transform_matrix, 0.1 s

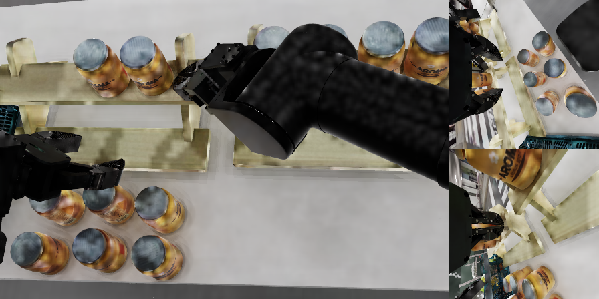R 551 20 153, 43 57 -70, -80 60 0, 0. L 416 139 183, 43 -24 -87, 48 88 0, 78. Camera 158 -192 853, 35 19 -92, 4 -98 -19
right matrix: -0.419 -0.800 0.431 0.551 -0.557 0.601 0.574 0.020 -0.717 0.001 -0.697 0.153; gripper: 0.000
left matrix: -0.761 0.481 0.435 0.416 0.418 0.877 -0.238 0.139 -0.496 0.000 -0.869 0.183; gripper: 0.078

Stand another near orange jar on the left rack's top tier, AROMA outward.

right matrix: -0.426 -0.802 0.419 0.547 -0.568 0.597 0.566 0.019 -0.704 0.003 -0.710 0.146
left matrix: -0.784 0.427 0.452 0.391 0.370 0.904 -0.212 0.130 -0.499 0.002 -0.867 0.171; gripper: 0.079
